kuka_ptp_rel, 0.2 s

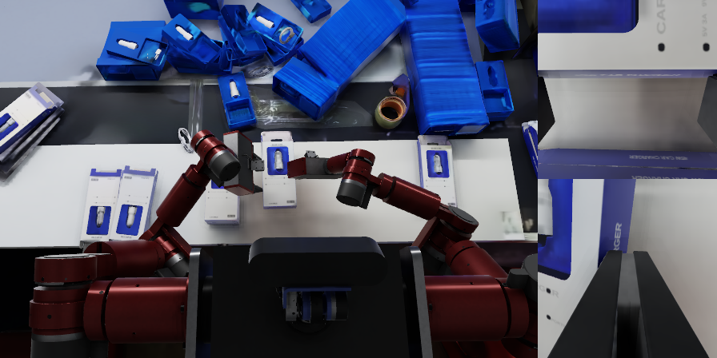R joints 136 -99 24 76 40 -73 -115, 371 -24 76, 15 47 -87, 12 -88 -45, 0. L joints -101 -111 133 -95 -9 100 40, 370 97 78, 1 -40 -92, -100 -3 1, 78. Camera -16 48 1285, 29 1 -96, -1 -100 -1

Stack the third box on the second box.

R: PTP_REL {A1 0.99, A2 -1.09, A3 0.15, A4 0.47, A5 0.12, A6 -1.50, A7 1.22}
L: PTP_REL {A1 -0.21, A2 0.19, A3 -0.16, A4 -2.44, A5 -0.36, A6 2.43, A7 -0.36}
